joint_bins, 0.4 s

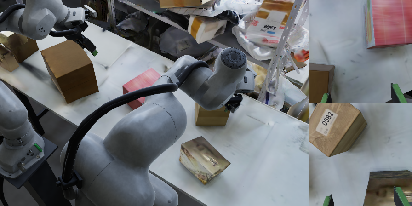R joints -1 -35 -10 -147 3 129 4, 427 -369 335, 29 10 -95, -23 -96 -17, 78. L joints -12 -44 3 -157 -12 134 10, 392 205 326, 31 -25 -92, -23 -96 18, 78. Camera -303 -552 1260, 51 32 -79, 54 -84 0

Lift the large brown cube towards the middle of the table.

129 152 125 144 137 125 136 209 109 151 132 135 111 139 137 208
